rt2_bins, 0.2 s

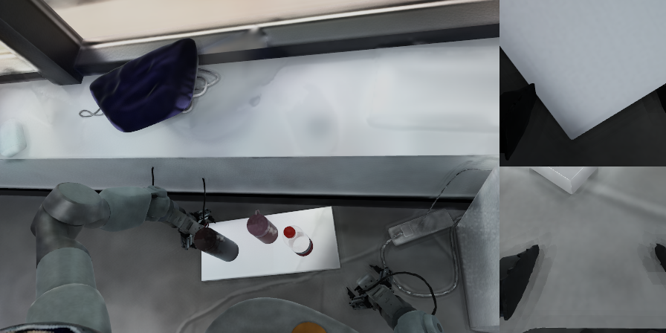R 317 -24 7, 29 62 -73, 91 -42 0, 92. L 248 486 9, -3 -22 -97, -99 13 0, 92. Camera 205 -144 1260, 23 42 -88, 41 -86 -31

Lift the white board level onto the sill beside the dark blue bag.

0 128 128 128 128 128 128 0 126 116 128 128 128 130 0
